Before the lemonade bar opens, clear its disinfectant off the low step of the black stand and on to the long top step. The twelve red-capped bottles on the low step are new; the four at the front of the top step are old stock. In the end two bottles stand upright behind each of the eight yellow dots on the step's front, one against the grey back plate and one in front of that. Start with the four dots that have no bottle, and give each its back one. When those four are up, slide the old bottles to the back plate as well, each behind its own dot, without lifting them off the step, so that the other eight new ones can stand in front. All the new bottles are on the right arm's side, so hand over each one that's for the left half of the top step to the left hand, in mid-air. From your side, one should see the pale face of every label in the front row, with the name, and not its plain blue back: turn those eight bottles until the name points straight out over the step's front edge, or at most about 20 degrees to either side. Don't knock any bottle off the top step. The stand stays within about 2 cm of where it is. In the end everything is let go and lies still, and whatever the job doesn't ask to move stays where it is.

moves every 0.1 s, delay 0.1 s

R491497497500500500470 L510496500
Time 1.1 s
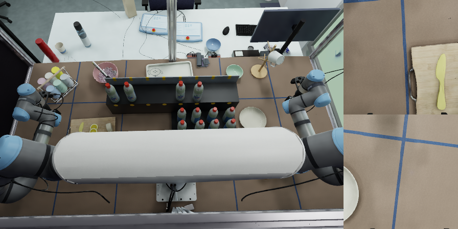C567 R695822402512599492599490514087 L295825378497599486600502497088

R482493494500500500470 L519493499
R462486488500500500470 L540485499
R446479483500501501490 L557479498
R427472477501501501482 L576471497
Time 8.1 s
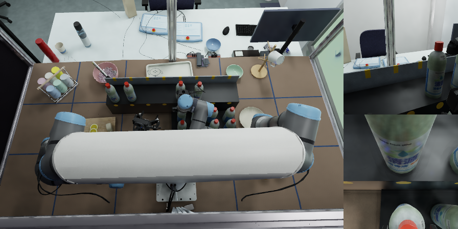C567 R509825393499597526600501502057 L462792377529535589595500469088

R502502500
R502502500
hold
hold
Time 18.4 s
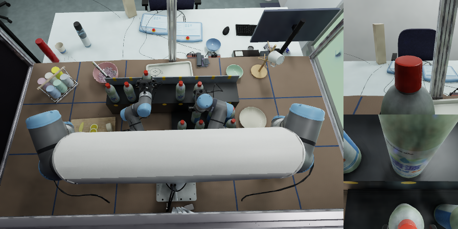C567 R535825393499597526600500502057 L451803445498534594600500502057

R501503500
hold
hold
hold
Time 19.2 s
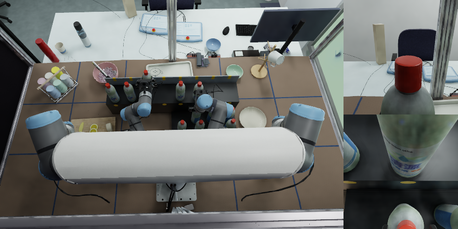C567 R535826393499597526600500502057 L451802446498534594600500502057

R499498500500500500460 L500502500500500500516
R499498500 L499503500500500500516
R499498500500500500460 L499502490500500500512
R499498500500500500461 L499501479
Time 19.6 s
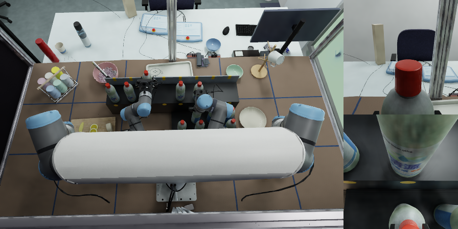C567 R535826393499597526600500502039 L451802446498534594600500502074

R499498500500500500461 L499501457
R499498500501500500461 L500501437
L500500417500505500500
L501499402500509500500
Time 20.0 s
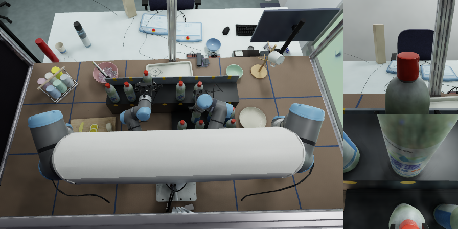C567 R535825393500597526600500502038 L451802435499534594600500502073

L504494393500516500500
L507489388500522500500
L511482389500525500500
L514476391500527500500
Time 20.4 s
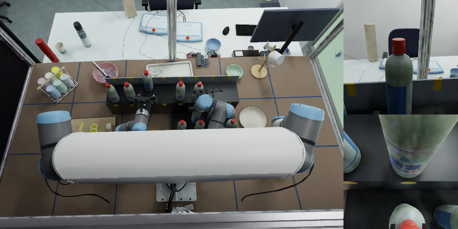C567 R535825393499596527600500502038 L453801410512534593599500487073

L514474401500522500500
L514473411500517500500
L511477428500510500500
L509481443500506500500
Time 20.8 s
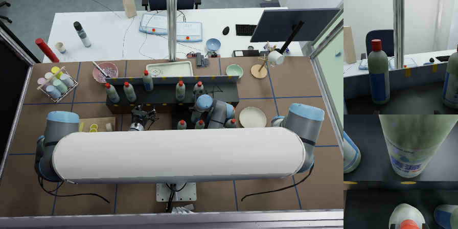C567 R535825393500596527600500502038 L458795386528534590595500470073

L506487462
L503492476
L502496487
L500499493
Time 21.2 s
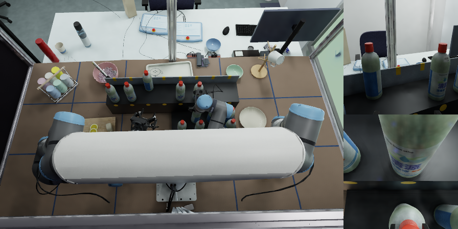C567 R535825393499596527600500502038 L459792378531533589595500468073

L500500496
L500501497
hold
hold
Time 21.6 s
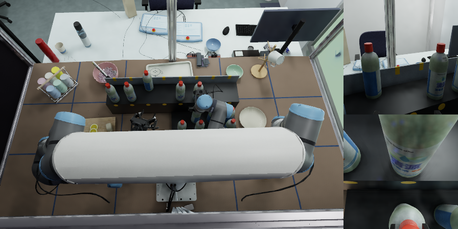C567 R535825393499596526600500502038 L459791377531533589595500467073

hold
hold
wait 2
R499491500 L500500501500500500514
R499482500 L500500501500500500514
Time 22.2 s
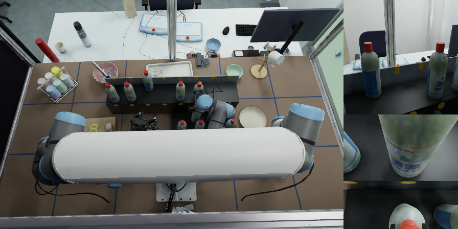C567 R535825393500596526600500502038 L459792377531534589595500467073

R491466500 L500500501500500500514
R483453500 L500500501500500500514
R466448499
R452448498
